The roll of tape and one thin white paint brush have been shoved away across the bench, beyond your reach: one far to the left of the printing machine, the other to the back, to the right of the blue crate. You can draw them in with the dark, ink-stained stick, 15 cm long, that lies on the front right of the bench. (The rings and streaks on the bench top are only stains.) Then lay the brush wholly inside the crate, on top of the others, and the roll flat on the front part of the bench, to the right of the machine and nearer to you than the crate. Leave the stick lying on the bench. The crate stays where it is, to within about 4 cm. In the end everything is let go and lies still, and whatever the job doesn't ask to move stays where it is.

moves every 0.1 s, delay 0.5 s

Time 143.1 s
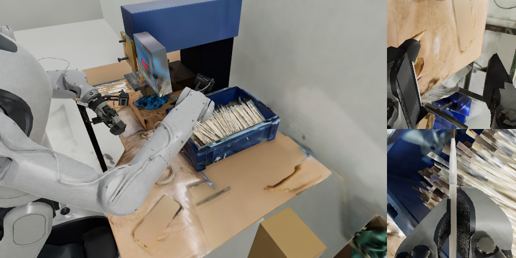C541 R498646441501563577589535471003e453622331 L432654420572548450533413463041e307629468

R509499510496493492497
R507502509496494493497
R506508508496494493497
R507510508496494493497
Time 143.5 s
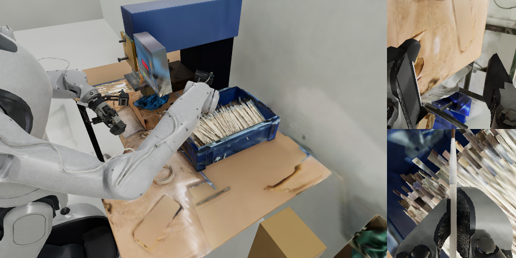C541 R502646444500568573595521479003e456616337 L432654420572548450533413463041e307629468

R504507506497495495497
R502508504498497498497
R500511502498499499497
R500515501
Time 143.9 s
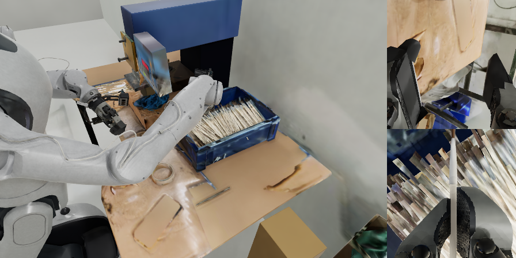C541 R506647447501573569599509489003e458611343 L432654420572548450533413463041e307629468

R499514502498499500497
R498511500
R498508501
R499508502
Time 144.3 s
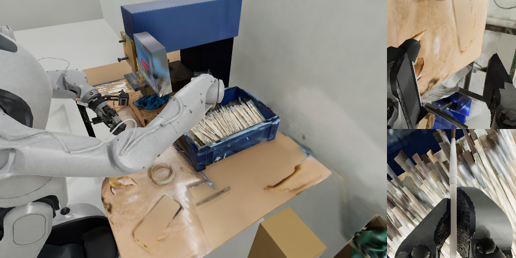C541 R508651449502575566600503494003e458608347 L432654420572548450533413463041e307629468

R499511501
R498512500499500500497
R498510500
R497509501
